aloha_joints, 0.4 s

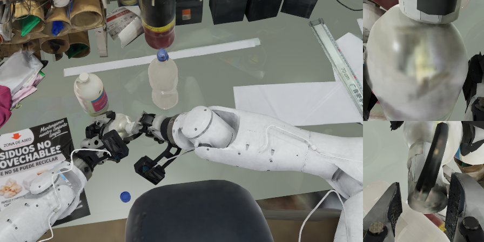R joints 0 -59 -3 -99 -90 -41 15, 485 46 195, 39 58 -72, 36 62 70, 37. L joints 40 -41 -15 -91 75 7 4, 530 113 123, 72 -64 -26, -61 -42 -67, 76. Camera 60 10 1230, 38 -6 -92, -14 -99 0
[0.693, -0.711, -0.255, -1.595, 1.308, 0.125, 0.071, 0.63, 0.008, -1.021, -0.055, -1.723, -1.566, -0.710, 0.270, 0.31]

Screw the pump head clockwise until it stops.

[0.694, -0.714, -0.256, -1.594, 1.307, 0.123, 0.087, 0.29, -0.130, -1.024, 0.104, -1.715, -0.973, -0.523, 0.702, 0.26]
